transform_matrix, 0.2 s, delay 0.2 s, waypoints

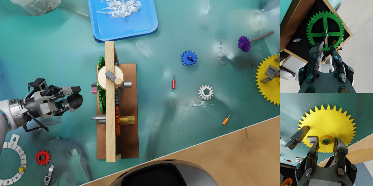R 299 -514 27, 0 0 -100, -78 -62 -1, 47. L 421 130 150, 6 -97 -22, 69 -12 72, 17. Camera 233 5 946, 17 -5 -98, -30 -96 0
right matrix: 0.622 -0.783 0.003 0.299 -0.783 -0.622 0.005 -0.514 -0.002 -0.005 -1.000 0.027; gripper: 0.047
left matrix: 0.723 0.689 0.057 0.421 0.191 -0.119 -0.974 0.130 -0.664 0.715 -0.217 0.150; gripper: 0.017

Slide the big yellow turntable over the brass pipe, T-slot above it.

right matrix: 0.624 -0.782 0.010 0.298 -0.782 -0.624 0.006 -0.515 0.002 -0.011 -1.000 0.028; gripper: 0.004
left matrix: 0.721 0.690 0.064 0.421 0.198 -0.116 -0.973 0.130 -0.664 0.715 -0.220 0.150
